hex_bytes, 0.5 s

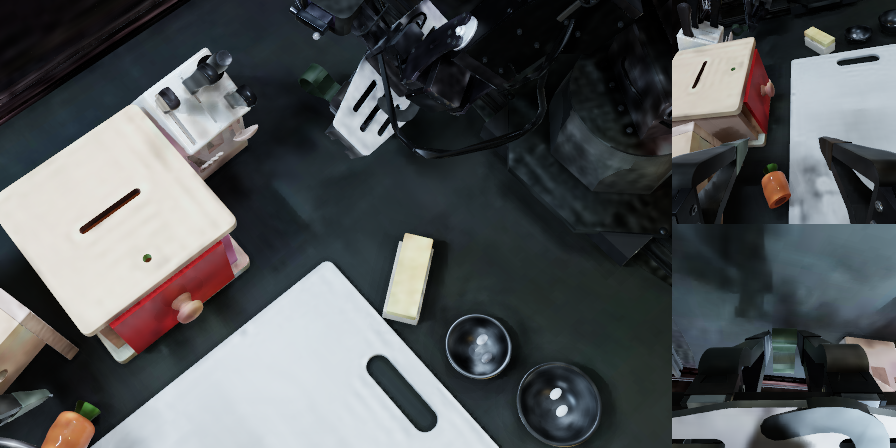R 10 646 404, -48 81 33, -56 0 -83, 20. L -195 578 77, 52 56 64, 66 21 -72, 61. Camera 697, 0 92 39, 100 0 0

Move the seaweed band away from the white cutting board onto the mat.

89480C8C6800800800C8C800800800800800800000
